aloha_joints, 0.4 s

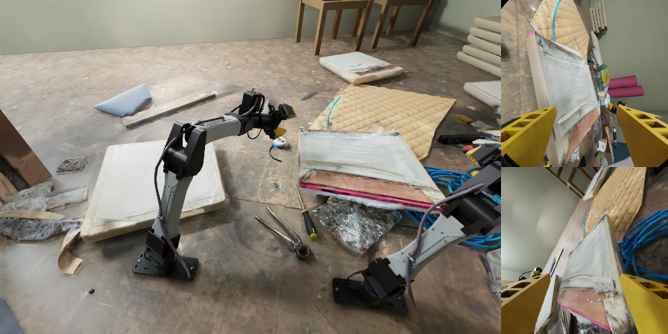R joints -63 116 107 -65 -73 -17, 333 -613 263, 89 36 -27, 0 -60 -80, 91. L joints -25 122 104 -1 36 -62, 510 -39 250, 44 -85 -27, -14 -36 92, 83. Camera -306 -6 756, 73 10 -68, 14 -99 0
[-0.444, 2.137, 1.816, -0.016, 0.629, -1.083, 0.88, -1.101, 2.020, 1.874, -1.131, -1.280, -0.288, 0.97]

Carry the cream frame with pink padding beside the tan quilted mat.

[-0.409, 2.155, 1.772, -0.042, 0.491, -1.163, 0.88, -1.134, 2.074, 1.861, -1.157, -1.253, -0.213, 0.96]
